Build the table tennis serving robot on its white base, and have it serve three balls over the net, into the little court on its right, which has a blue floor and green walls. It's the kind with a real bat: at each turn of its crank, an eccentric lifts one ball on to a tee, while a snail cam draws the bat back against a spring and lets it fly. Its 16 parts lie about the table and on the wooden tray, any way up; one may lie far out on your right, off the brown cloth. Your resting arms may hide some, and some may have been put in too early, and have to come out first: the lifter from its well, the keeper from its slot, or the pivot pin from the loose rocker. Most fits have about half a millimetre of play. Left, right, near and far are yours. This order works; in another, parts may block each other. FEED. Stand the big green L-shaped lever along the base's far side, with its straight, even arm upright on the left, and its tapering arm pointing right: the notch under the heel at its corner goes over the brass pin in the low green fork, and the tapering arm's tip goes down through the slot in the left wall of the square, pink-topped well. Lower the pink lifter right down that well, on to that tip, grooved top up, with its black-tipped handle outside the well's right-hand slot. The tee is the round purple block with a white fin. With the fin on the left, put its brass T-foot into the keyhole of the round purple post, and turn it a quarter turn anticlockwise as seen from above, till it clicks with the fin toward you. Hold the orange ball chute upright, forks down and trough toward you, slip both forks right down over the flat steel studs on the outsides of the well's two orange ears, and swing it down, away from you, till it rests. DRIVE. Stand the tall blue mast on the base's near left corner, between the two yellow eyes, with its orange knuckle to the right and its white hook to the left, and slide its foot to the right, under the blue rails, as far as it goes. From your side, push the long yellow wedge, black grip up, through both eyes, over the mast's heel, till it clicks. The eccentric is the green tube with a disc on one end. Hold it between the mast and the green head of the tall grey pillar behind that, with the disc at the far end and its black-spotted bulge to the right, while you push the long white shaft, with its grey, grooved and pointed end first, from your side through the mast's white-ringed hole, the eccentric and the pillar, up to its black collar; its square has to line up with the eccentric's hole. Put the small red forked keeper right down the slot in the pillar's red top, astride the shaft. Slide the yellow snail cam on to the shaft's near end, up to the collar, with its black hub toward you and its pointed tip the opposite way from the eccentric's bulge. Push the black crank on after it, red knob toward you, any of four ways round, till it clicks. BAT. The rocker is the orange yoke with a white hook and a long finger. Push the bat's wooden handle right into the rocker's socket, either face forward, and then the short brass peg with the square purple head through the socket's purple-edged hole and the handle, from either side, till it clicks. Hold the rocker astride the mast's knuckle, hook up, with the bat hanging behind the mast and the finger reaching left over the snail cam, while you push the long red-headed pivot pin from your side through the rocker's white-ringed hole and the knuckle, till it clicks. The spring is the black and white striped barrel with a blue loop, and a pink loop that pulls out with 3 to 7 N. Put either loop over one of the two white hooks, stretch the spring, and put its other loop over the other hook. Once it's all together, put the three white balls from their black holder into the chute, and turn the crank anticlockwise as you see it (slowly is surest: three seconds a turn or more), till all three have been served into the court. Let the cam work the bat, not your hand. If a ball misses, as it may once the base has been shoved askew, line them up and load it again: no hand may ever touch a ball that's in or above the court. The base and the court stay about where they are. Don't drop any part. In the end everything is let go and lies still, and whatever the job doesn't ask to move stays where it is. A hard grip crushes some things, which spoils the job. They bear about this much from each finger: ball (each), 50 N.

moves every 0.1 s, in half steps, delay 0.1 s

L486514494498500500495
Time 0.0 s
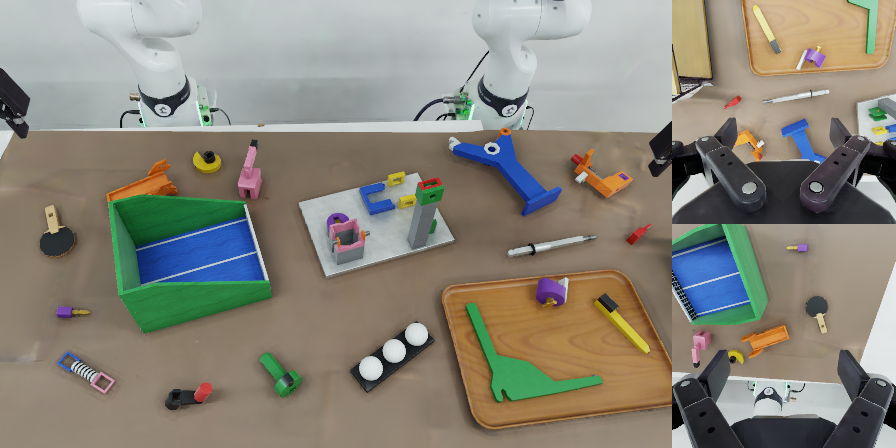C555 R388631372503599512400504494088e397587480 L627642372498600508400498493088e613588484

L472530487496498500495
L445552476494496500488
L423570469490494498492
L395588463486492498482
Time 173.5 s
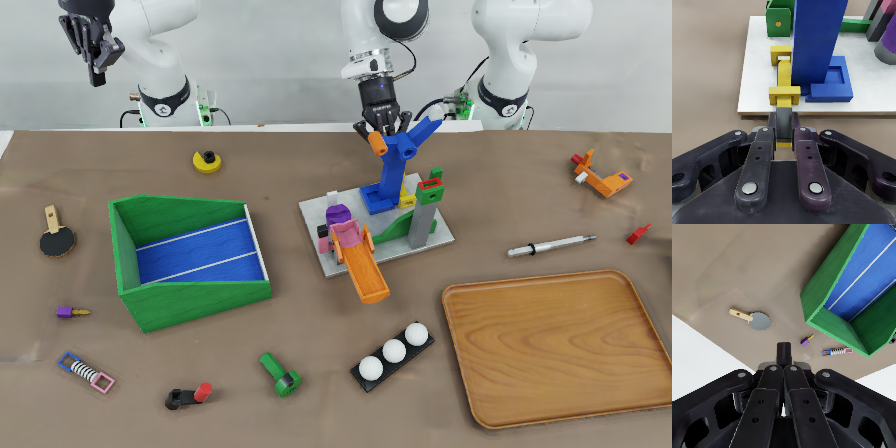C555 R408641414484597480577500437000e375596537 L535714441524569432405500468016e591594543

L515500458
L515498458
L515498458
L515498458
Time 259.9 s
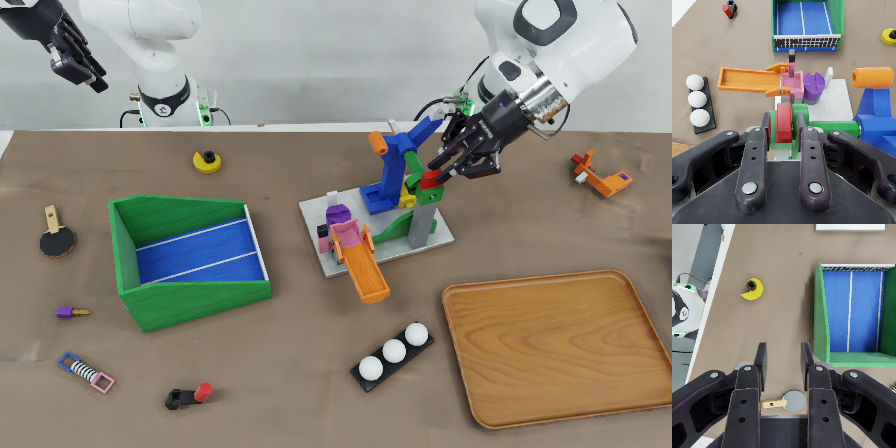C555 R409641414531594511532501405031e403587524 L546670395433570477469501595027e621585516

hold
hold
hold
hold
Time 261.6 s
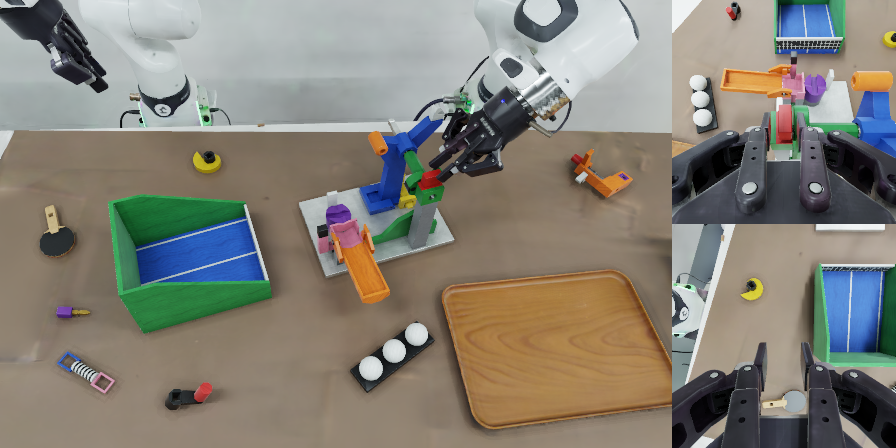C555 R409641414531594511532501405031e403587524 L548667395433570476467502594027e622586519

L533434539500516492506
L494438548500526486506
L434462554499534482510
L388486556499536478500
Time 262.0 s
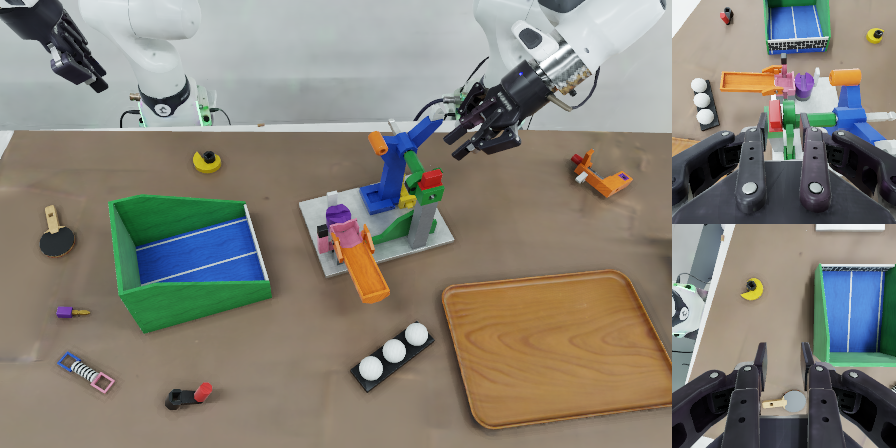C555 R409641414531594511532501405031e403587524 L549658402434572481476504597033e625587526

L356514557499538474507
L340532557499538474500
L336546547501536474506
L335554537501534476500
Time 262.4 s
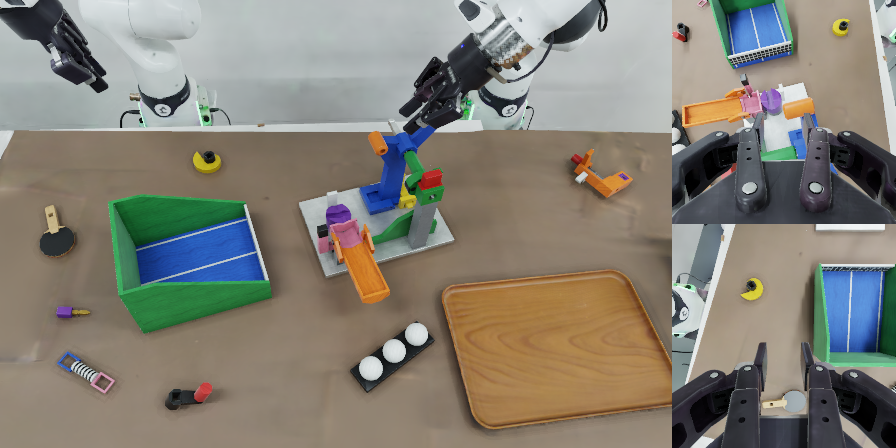C555 R409641414531594511532501405031e403587524 L526659415439579491496507600040e621587524

L333562531501534476506
L331566528499534476500
L329570526499534476505
L327572526501532478500
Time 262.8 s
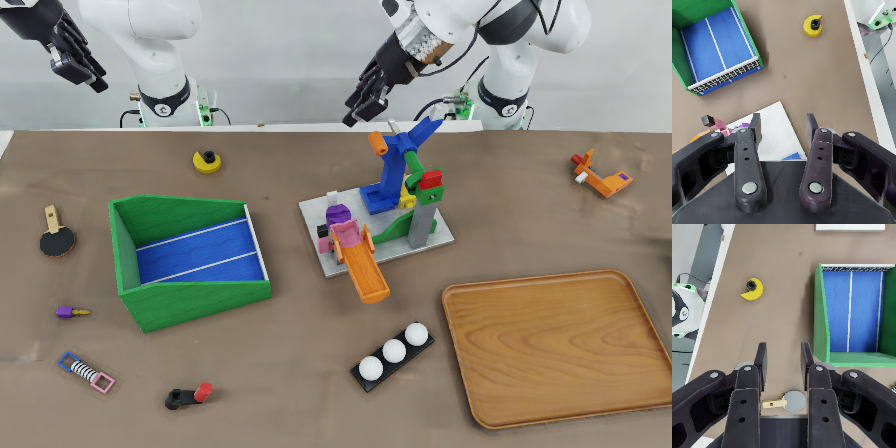C555 R409641414531594511532501405031e403587524 L503666425447585500513509599046e612585514

L325576526501532478500
L325580526501532478500
L323586526501532478500
L323590524501532480500
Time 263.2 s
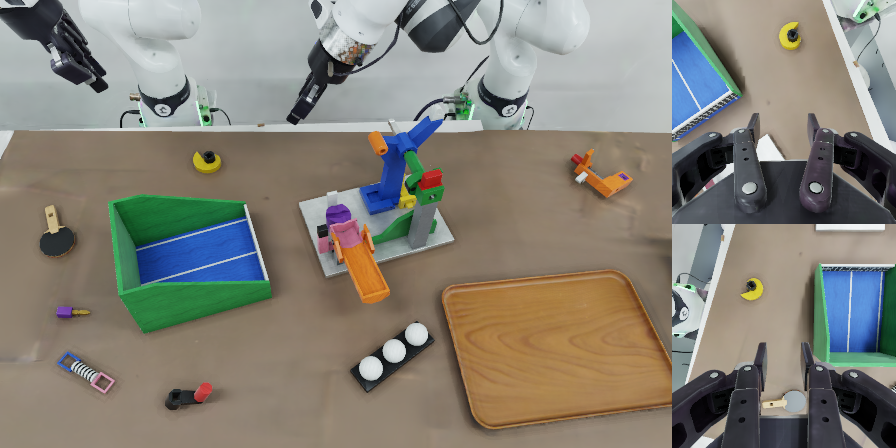C555 R409641414531594511532501405031e403587524 L479674434457590506530508595048e597586501

L323598524501532480500
L327606522503532480500
L339612521503530478500
L353616517503530478500
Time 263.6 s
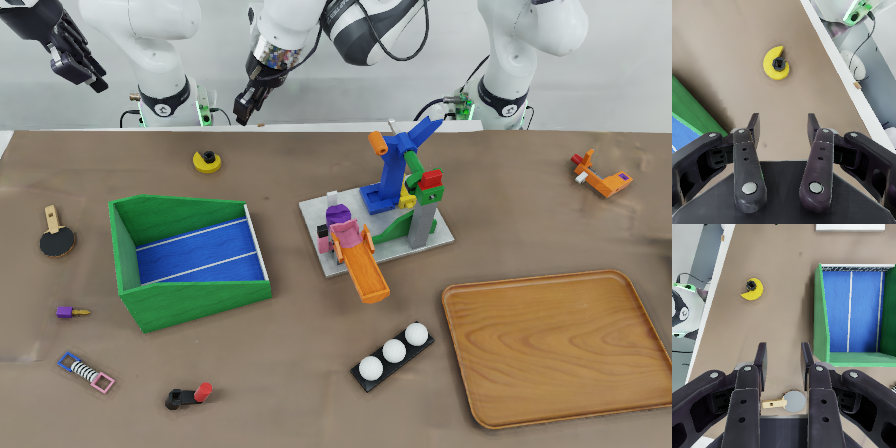C555 R409641414531594511532501405031e403587524 L455685443466593510546507589048e580593489

L380618506503528478500
L404620499503526480500
L436614490503516484500
L458606485502510488500
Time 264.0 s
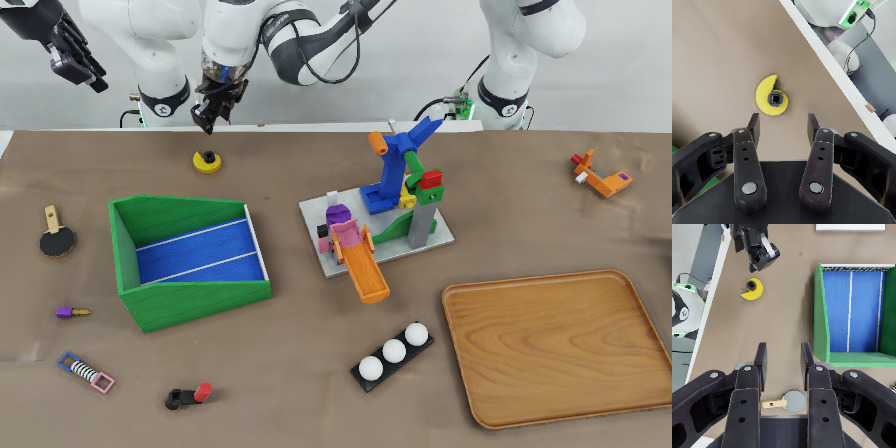C555 R409641414531594511532501405031e403587524 L439699448474596514557503582048e565603481

L481580479500504490500
L493556478500502492500
L499536476498502494500
L501530476498502494500
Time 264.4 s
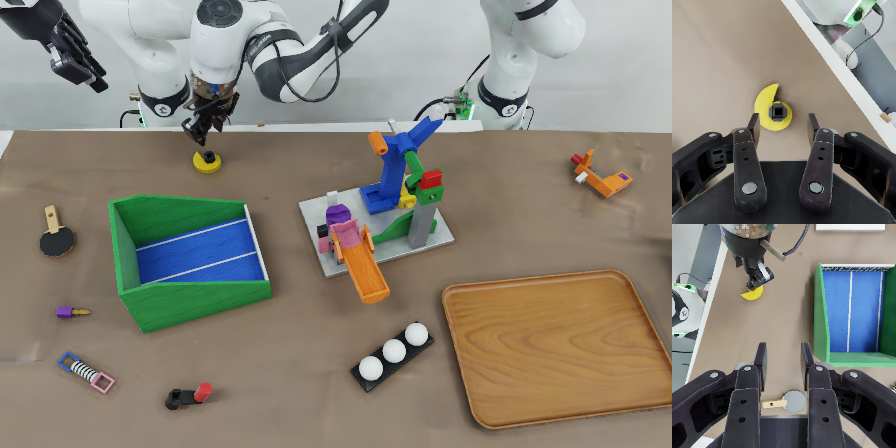C555 R409641414531594511532501405031e403587524 L436705448476596516558501581048e560608478

L503532476498502494500
L505534478498502494500
L503532482500502494500
L500526488
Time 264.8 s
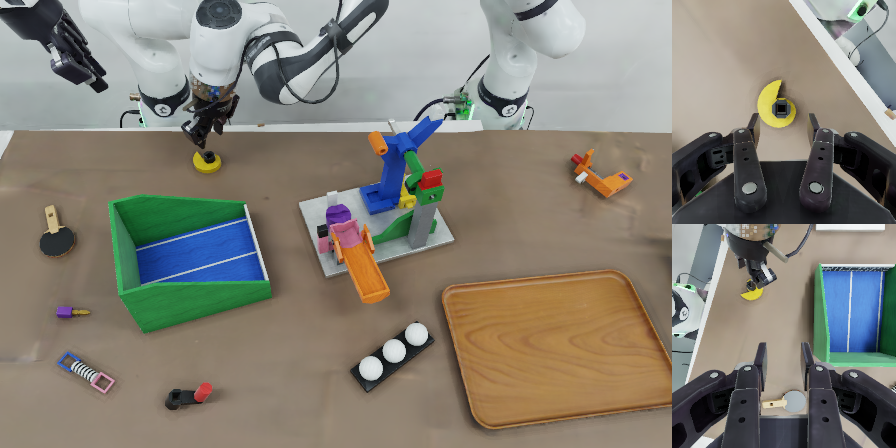C555 R409641414531594511532501405031e403587524 L437707446477596515559501581048e559609478

L496514494
L496504498
hold
L502494502
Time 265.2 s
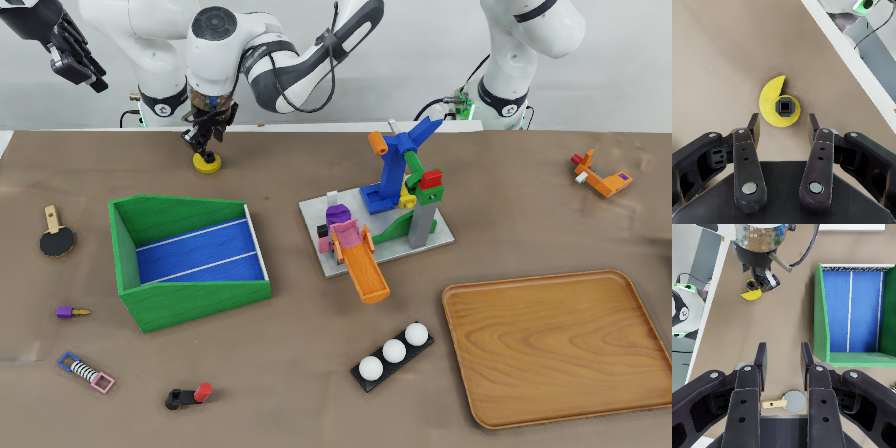C555 R409641414531594511532501405031e403587524 L436709445478596515559500581048e557612477

L504494500
L506496500
L506498500
L506498502
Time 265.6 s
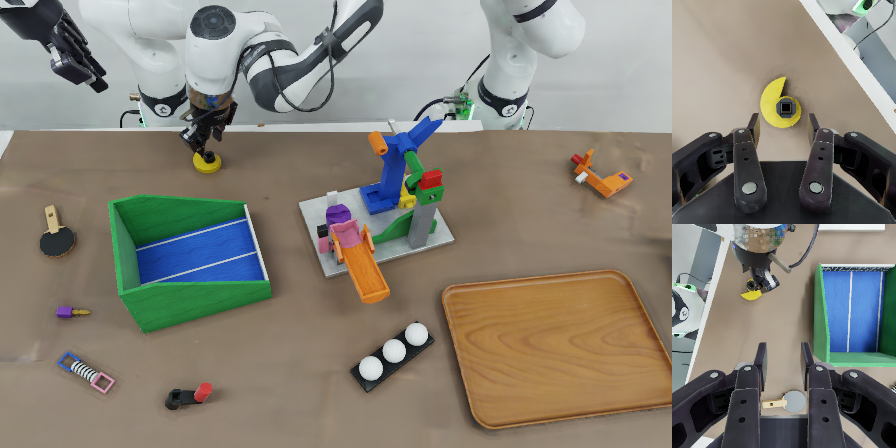C555 R409641414531594511532501405031e403587524 L436709445478596515559500580048e557612477

L506498502
L506498502
L506498502
L506498502
L506498502
L506498502
L506498502
L504498502
hold
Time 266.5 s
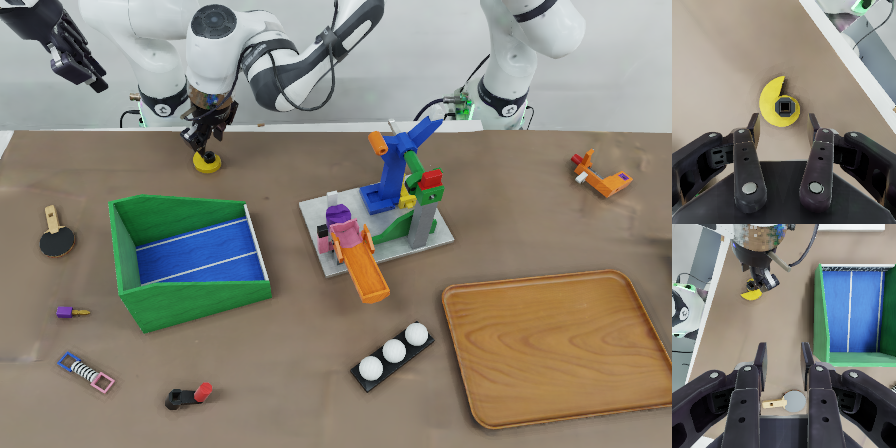C555 R409641414531594511532501405031e403587524 L437709446479596515560500580048e558611477

hold
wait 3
L494514502
L492528504
L488544506
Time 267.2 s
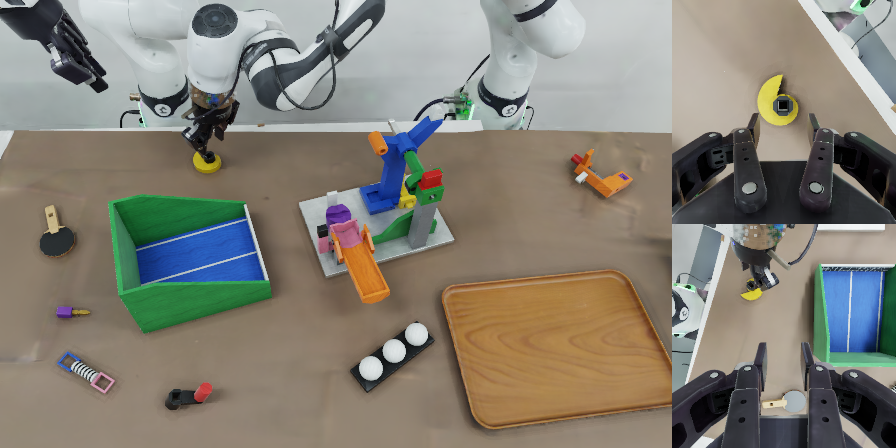C555 R409641414531594511532501405031e403587524 L437709446479597515560500580048e558611477

L482556507
L476560507
L472560507
L472550505
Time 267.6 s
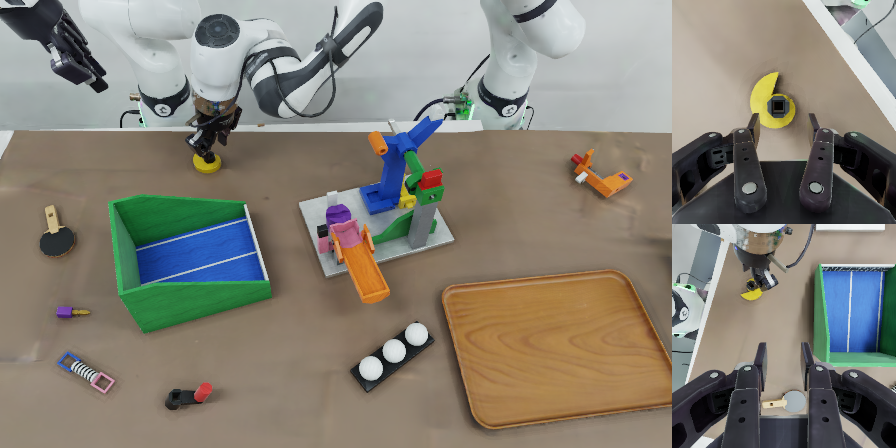C555 R409641414531594511532501405031e403587524 L437716447480597516559499580048e557612477

L474540503
L476526499
L478516497
L478510497
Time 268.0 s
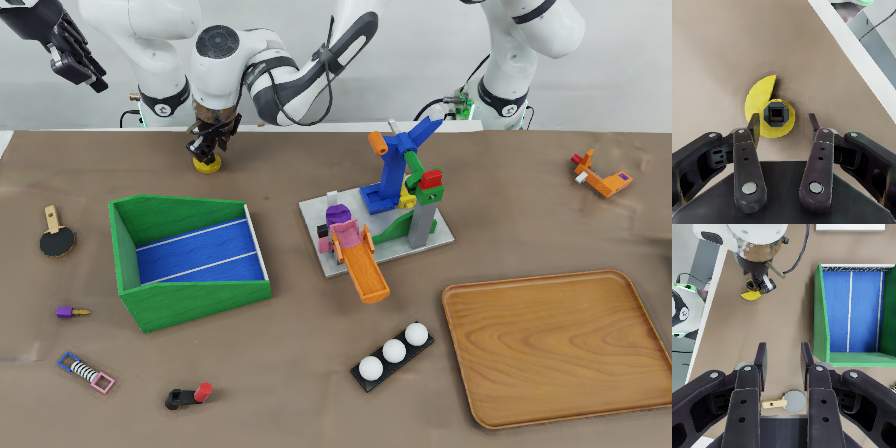C555 R409641414531594511532501405031e403587524 L437720448480597516559499580048e555614476

L478510497
L478510497
L478510495
L480510495
L484508495
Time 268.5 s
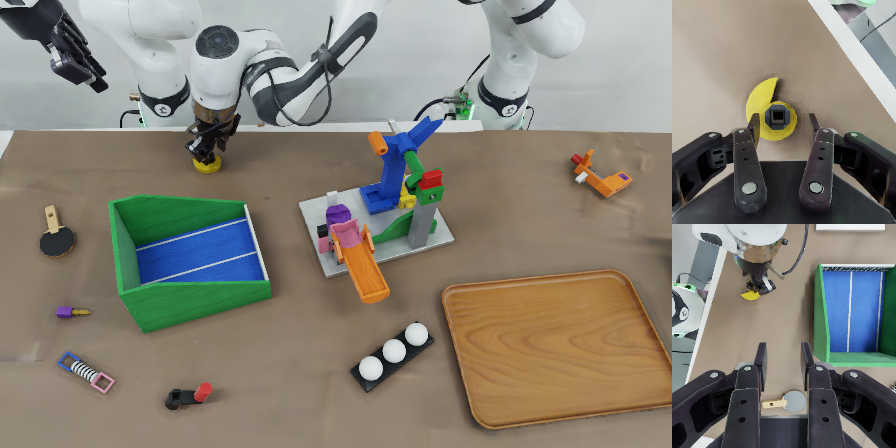C555 R409641414531594511532501405031e403587524 L436720448479596516559500580048e555615476

L488506496500498500460
L494502496500498500460
L498500498500498500460
L502498500500500500469
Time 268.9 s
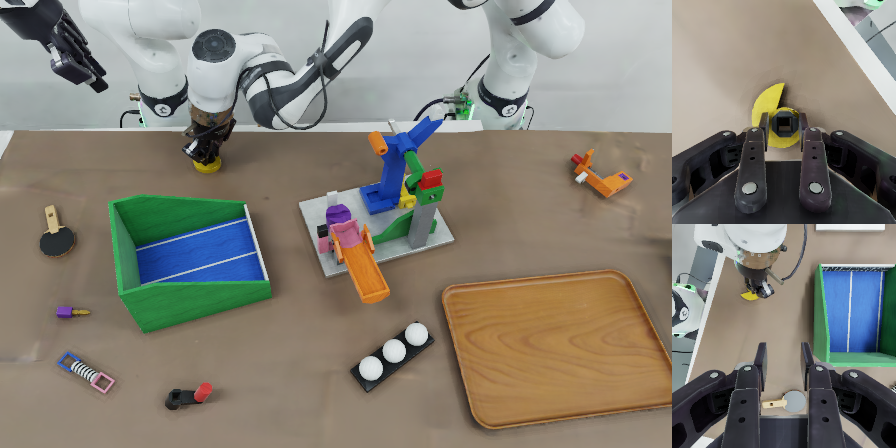C555 R409641414531594511532501405031e403587524 L434721447478596516559500581025e553617476

L504498500500500498475
L504498500500500498475
L504498500500500498475
L504498502
L504498502
L504498502
L504498502
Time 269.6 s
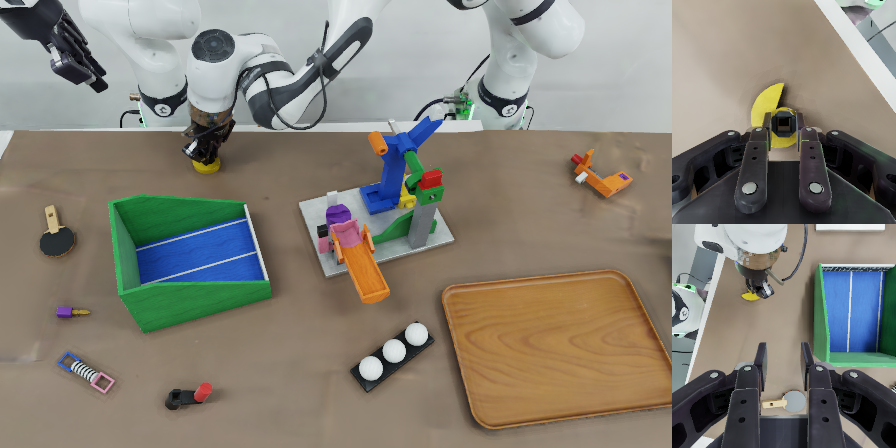C555 R409641414531594511532501405031e403587524 L434721447478596516560500580025e553617476

hold
hold
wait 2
L500478500
L500458500
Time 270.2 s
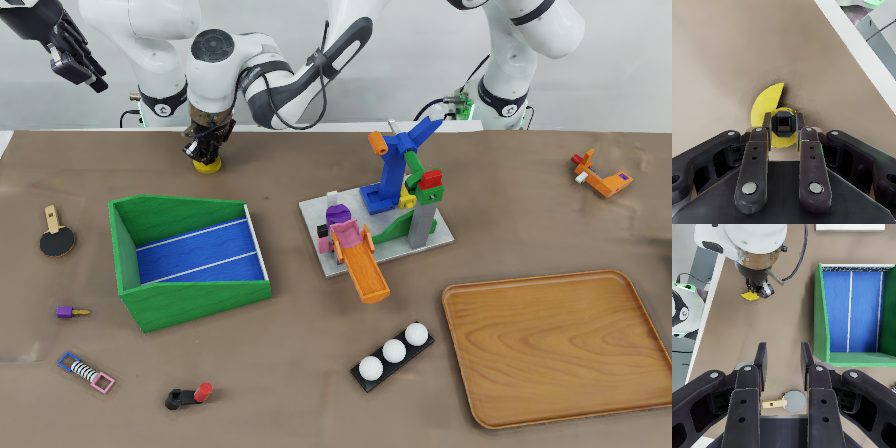C555 R409641414531594511532501405031e403587524 L434721447479596516559500581025e553616476

L500426500
L502400502
L536394509
L568400516
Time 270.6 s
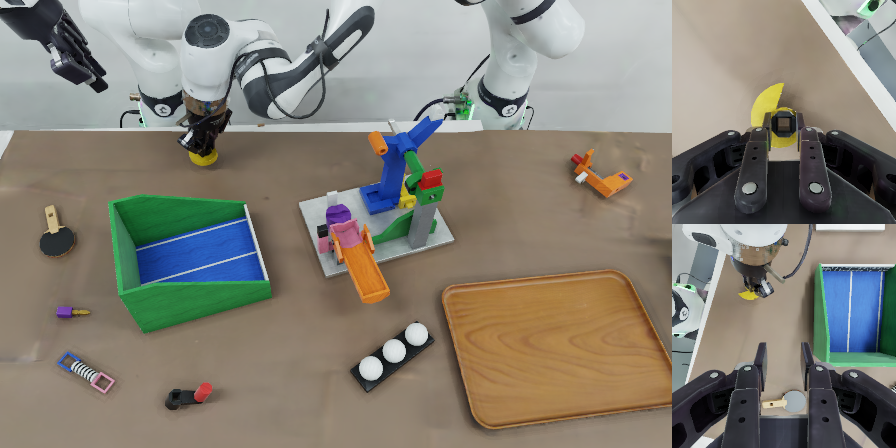C555 R409641414531594511532501405031e403587524 L433709447479597516559500581025e556613477

L613418524498512492490
L651434531496522486490
L663450533491542472490
L663460533485558463490
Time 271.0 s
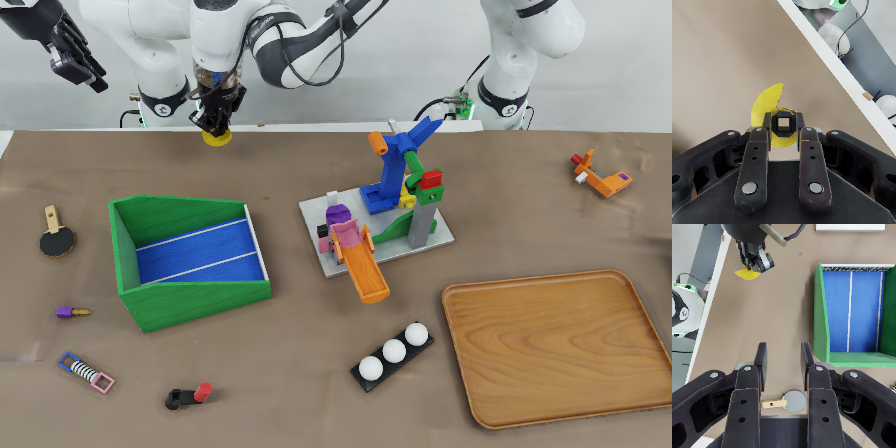C555 R409641414531594511532501405031e403587524 L449698449488598514566497575025e564604482

L647468531483568457490
L631474528485574455490
L617480526486576452490
L609482524488576450490
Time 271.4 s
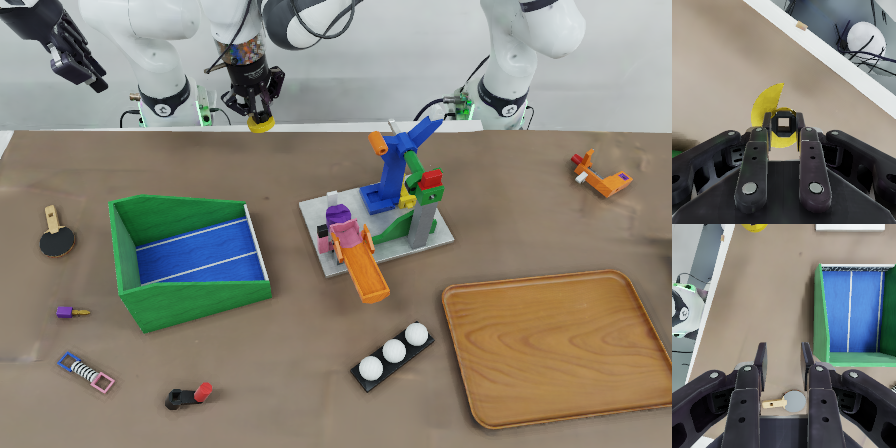C555 R409641414531594511532501405031e403587524 L471692452517598504585483550025e569598487

L601482523488574448490
L597480519490572448490
L595478517492572446490
L596478515492570444490
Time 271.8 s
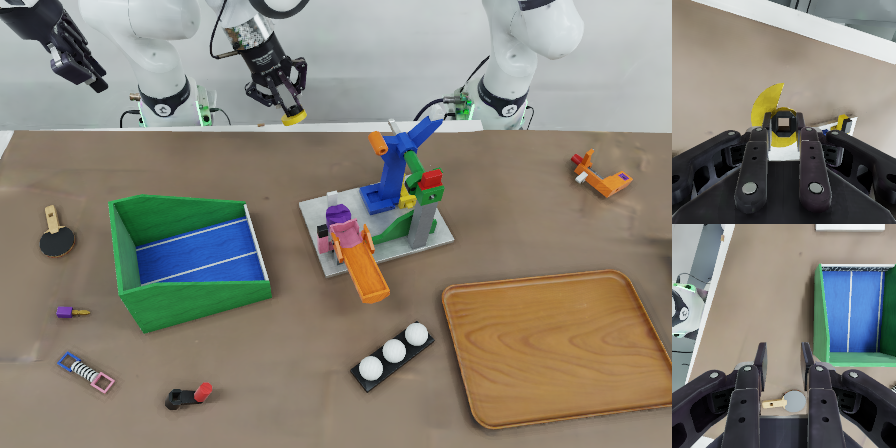C555 R409641414531594511532501405031e403587524 L486689454543589485589460522025e569598491

L598482515492568440490
L600486515490568438490
L602486513490566436490
L604486513490564432490
